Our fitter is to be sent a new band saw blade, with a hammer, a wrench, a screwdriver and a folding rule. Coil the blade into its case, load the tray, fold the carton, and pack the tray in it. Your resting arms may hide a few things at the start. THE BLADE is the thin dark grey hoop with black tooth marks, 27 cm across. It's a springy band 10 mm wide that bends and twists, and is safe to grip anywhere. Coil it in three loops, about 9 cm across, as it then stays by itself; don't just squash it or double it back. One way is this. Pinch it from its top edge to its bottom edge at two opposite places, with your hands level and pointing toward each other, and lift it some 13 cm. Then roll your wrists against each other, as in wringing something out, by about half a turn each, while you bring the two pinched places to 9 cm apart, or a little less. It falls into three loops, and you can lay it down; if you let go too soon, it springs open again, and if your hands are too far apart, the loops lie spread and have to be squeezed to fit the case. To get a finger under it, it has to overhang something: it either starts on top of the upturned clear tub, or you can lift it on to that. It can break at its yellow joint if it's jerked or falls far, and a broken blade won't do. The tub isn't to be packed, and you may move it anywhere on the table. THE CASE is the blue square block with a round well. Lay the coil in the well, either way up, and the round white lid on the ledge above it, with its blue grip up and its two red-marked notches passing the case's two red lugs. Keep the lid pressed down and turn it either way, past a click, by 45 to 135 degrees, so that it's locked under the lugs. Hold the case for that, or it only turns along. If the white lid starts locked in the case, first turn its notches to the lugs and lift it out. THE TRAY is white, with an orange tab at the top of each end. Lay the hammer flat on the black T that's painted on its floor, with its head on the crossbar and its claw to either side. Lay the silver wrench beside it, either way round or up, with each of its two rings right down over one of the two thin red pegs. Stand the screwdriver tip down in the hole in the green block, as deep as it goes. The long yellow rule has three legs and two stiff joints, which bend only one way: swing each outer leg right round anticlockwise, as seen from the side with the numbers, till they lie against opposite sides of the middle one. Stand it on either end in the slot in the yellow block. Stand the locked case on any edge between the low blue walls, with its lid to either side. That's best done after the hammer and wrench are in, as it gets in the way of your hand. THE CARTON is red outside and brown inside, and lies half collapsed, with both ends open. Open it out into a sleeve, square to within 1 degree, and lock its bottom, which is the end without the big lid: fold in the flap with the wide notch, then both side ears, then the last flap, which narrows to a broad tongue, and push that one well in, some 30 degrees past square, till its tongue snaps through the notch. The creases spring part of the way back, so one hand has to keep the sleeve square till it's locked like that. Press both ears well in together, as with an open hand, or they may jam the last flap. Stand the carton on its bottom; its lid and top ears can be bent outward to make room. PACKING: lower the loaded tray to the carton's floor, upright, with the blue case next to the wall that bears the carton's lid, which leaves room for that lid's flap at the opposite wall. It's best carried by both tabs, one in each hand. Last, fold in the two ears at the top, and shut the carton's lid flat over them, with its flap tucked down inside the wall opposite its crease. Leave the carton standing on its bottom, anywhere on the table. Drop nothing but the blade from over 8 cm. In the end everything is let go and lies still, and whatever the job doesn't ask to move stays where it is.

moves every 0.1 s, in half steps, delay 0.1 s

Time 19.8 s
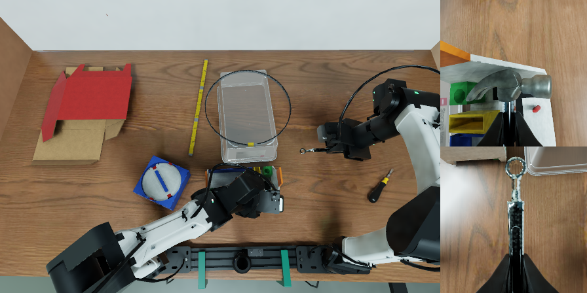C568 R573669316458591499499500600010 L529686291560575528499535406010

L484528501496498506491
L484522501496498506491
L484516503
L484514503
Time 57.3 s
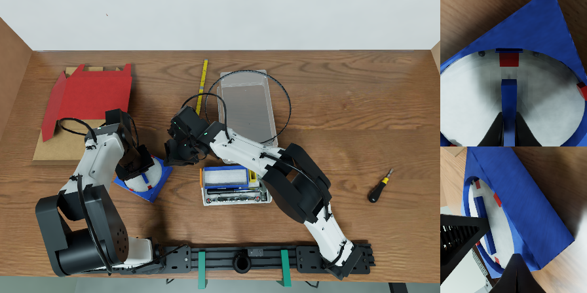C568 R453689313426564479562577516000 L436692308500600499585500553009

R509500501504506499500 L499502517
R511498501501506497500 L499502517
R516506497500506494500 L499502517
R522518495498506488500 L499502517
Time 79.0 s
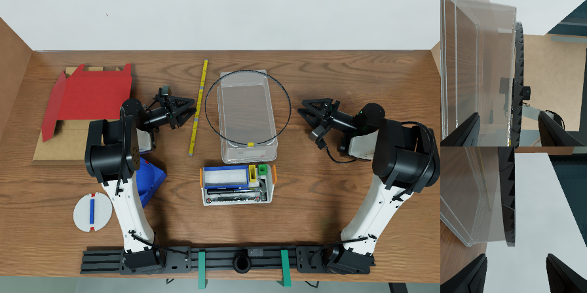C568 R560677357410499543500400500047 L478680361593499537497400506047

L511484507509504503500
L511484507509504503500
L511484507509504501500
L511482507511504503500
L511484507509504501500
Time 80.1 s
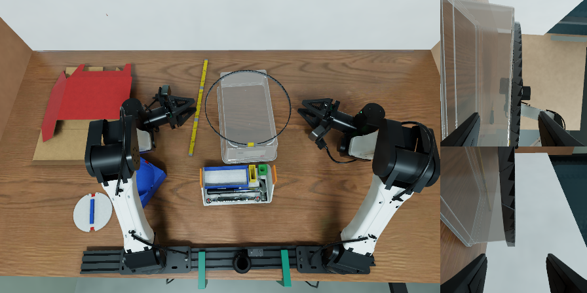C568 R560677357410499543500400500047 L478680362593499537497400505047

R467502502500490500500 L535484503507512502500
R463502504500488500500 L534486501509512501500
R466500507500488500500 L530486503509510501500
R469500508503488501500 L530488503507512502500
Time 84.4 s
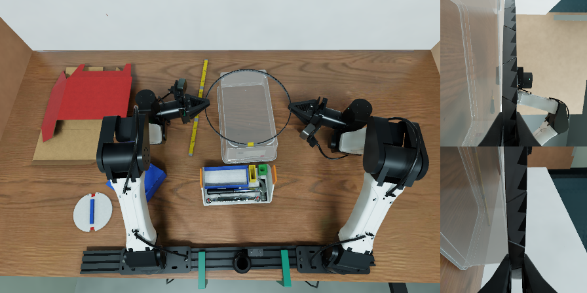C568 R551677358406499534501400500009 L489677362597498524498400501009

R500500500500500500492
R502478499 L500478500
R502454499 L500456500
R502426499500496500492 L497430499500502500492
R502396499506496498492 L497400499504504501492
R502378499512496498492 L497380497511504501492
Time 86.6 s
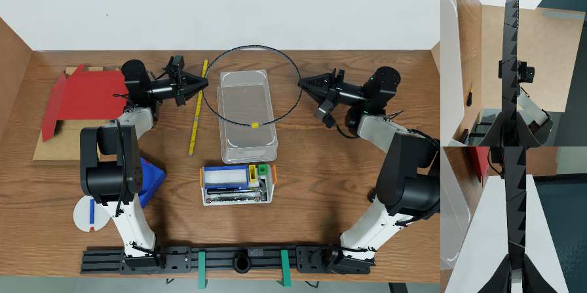C568 R551647359404499529502400502009 L490650362598499519498400507009

R504480494 L494466494509498501492
R504480494 L494468496509498501492
R503482495 L494464496513498502492
R501486496 L492464496513498502492
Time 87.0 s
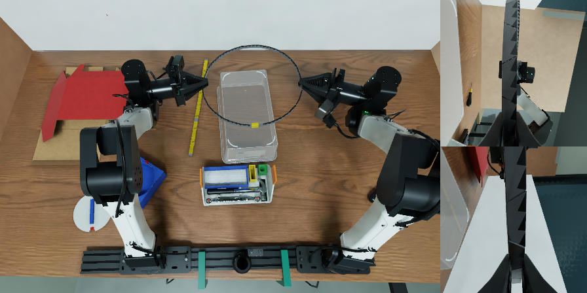C568 R551646358404499529502400501009 L490650362598499519497400509009

R501494497 L492464496513498502492
L492462496515498501492
L492462496513498502492
L492462496513498500492
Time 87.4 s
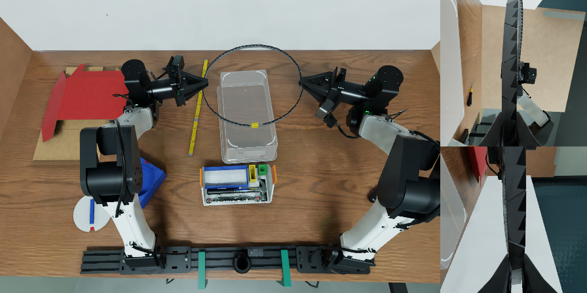C568 R551645358404499529501400500009 L490650362598499519498400508009

L494462496513498500492
L494466494511498501492
L492472494
L492472494
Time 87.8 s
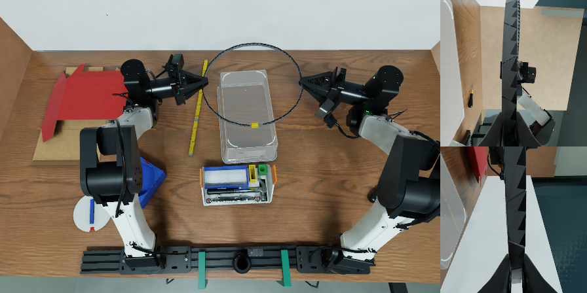C568 R551645358404499528501400500009 L490649362598499519498400505009

L494472494506498500492
L494472496506498500492
L494472494506498500492
L492474494
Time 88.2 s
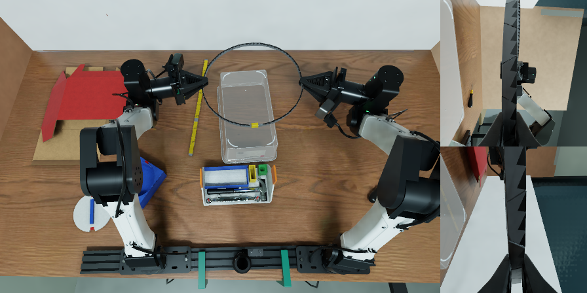C568 R551645358404499528501400500009 L490649362598499519498400505009

L492474494506498500492
L494474496
L494476496
L494476494
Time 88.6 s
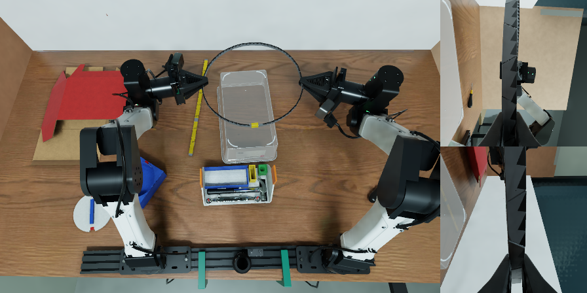C568 R551645358404499528501400500009 L490649362598498519497400505009

L492476494
R496502501484500503492 L496474495520500504492
R492504501471500508492 L500472494534500508492
R490502501461498511492 L504470494549500509492
R488502502456498513492 L504460494563500511492
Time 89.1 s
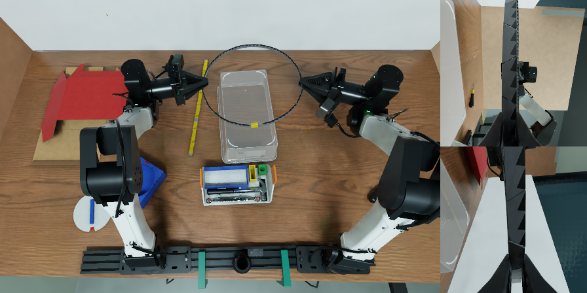C568 R551645358404499529503400508009 L490650362598499519499400502009

R486504503450498514492 L509456495567502512492
R484506503448498515492 L511456494567502512492
R480506502446496516492 L513454494571502510492
R478506503444496516492 L513458494571502510492
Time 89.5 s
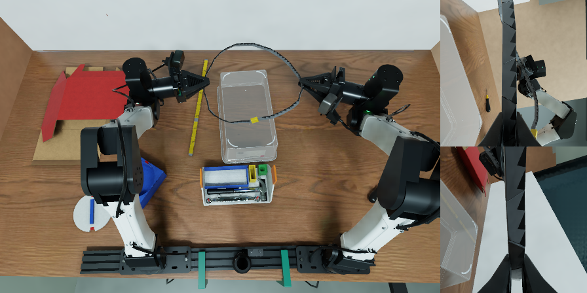C568 R551645357404499528509405528009 L491649362598499518503402479009

R478508503442496517492 L513460494569502511492
R478510505442496515492 L513464494567500512492
R478512505440496516492 L513464494569500511492
R479510507444498514492 L513460496573500510492
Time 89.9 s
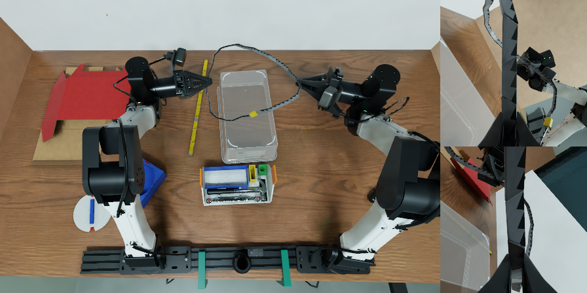C568 R548644357404499526515416551009 L493649362599499516506411455009

R479508507444498514492 L511460496571500510492
R478508509444498514492 L511462496568500509492
R478506509444498514492 L511464496568500509492
R478506511444498514492 L511464496568500509492
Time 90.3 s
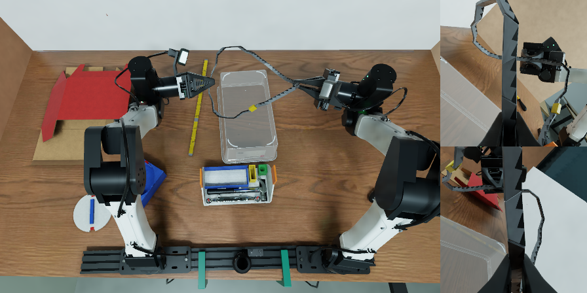C568 R546645356403499525519432571009 L495649361599499514509426433009

R478506511444498514492 L514466497568500509492
R481506513444498514492 L512466498568500509492
R479508513446500514492 L512468498568500507492
R480508515443500513492 L512470498568500507492
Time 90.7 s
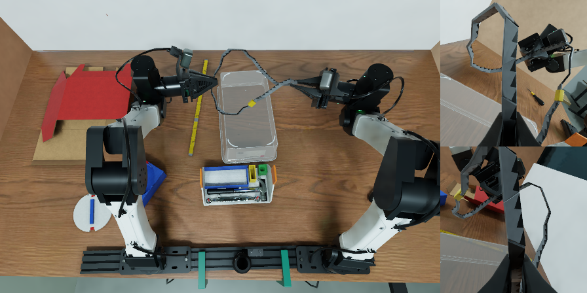C568 R545644356403499523521454586009 L497648361599499512510448415009

R480510515443500513492 L513472500564500508492
R480506515447498513492 L513478500561498507492
R480504515447498513492 L513476500566498508492
R480508517445498512492 L511478501566498508492
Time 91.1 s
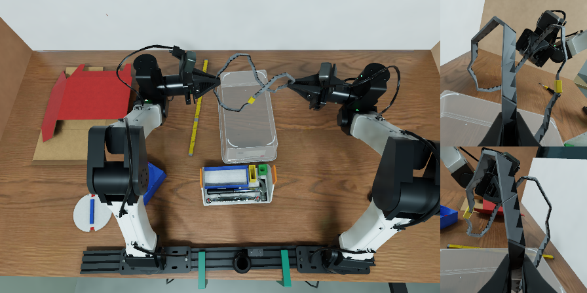C568 R543644356403499522522479595009 L499647360600500510509472404009

R480514517443500513492 L511480501563498506492
R480514517445500512492 L511476501565498506492
R480514517443500513492 L511478503563498506492
R480514517445500512492 L511482503561498507492
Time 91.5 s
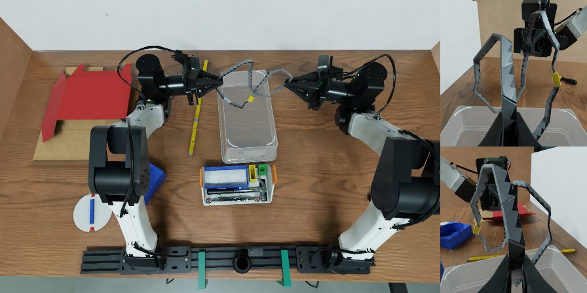C568 R541643356402499521521505598009 L501646360600500508508500400009

R481514519445500512492 L511482503561498507492
R481514519445500512492 L509482503563498506492
R482514521444500510492 L509480503563498505492
R482516521444500510492 L510482505561498505492
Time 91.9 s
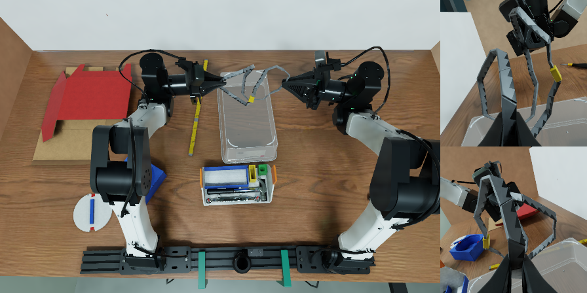C568 R539643355402499520519531593009 L503646359600501507506526404009

R482516521446500509492 L510486505559498506492
R481516519447500511492 L510488505559498506492
R482518521444500510492 L508488506561498505492
R482520521442500511492 L509488508560496503492
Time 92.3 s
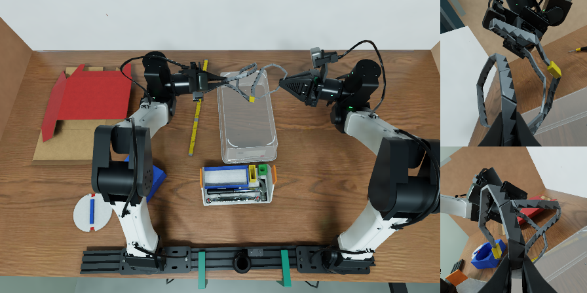C568 R537642356402499519515554583009 L505645359600501505504551414009

R480520521442500511492 L509492508558496504492
R480520521444500510492 L509496508556496505492
R482518521444500510492 L509498508556496505492
R482518521444500510492 L509498510556498505492
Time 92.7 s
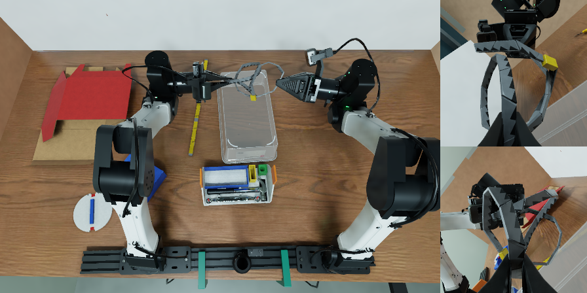C568 R535643356402499517511575566009 L507644359600501505502572431009

R482518521444500510492 L509498510556498503492
R480518521444500510492 L509500510556498503492
R479518520446500507492 L509502508554496503492
R479516520446500507492 L509500508554496503492
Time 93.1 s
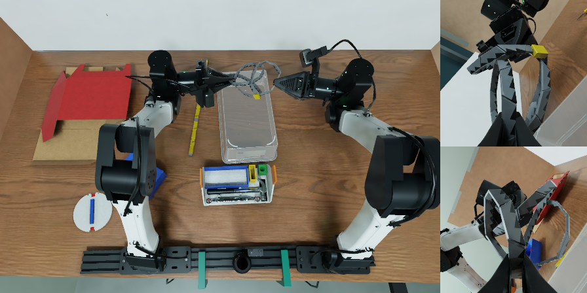C568 R533643356401499516506590544009 L508644359600502503500588452009

R481516519448500509492 L509498508556496503492
R481514519448500509492 L509498510556496503492
R481516519444500508492 L509498510556498503492
R480518521444500508492 L509498510556498503492
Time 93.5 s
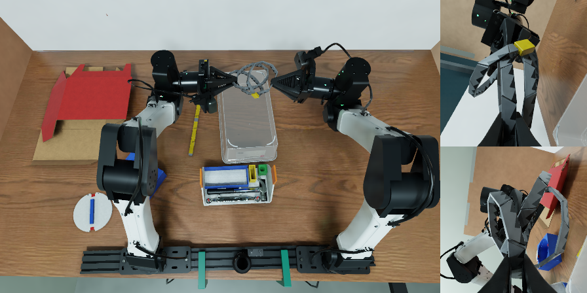C568 R531643356401499515502598521009 L510644359600502503499597476009

R484518520460500505492 L507500508541496503492
R485520520474502504492 L504502507524496503492
R487516519484502503492 L504502505517496501492
R487512517490502501492 L505502503511496501492
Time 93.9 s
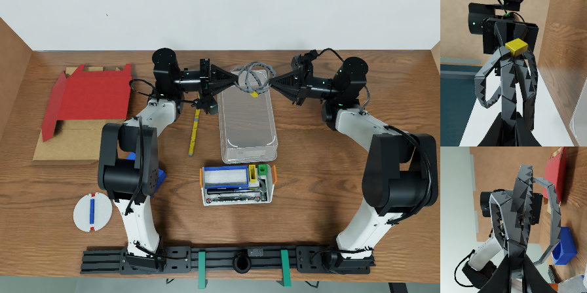C568 R531644357401499515500600503009 L511644359600502503498600493009

R487512517492502501492 L503504503506496500492
R486512515 L505504503506498500492
R486510515 L505506503
R486510515 L504506501
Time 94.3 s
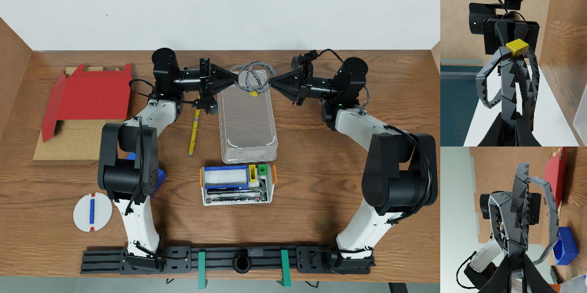C568 R531644357401499515500600502009 L511643360600502504498600495009

R485510513 L504506501
R485510513 L504506501
R485510513 L504506501
R485512513 L504506501
R485510513 L504506501
R487510513 L504506501
R487510513 L504506501
